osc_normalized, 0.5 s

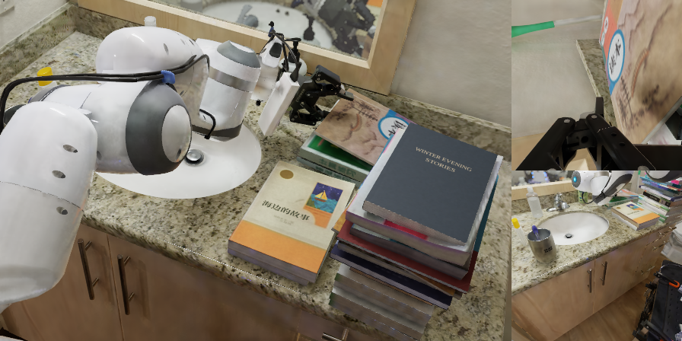R 548 674 102, 95 -9 -32, -31 4 -95, 60. Camera 210 -266 813, 13 72 -68, 99 -10 8

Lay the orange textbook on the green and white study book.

[-0.259, 0.021, 0.112, 0.041, 0.309, -0.013, -0.36]
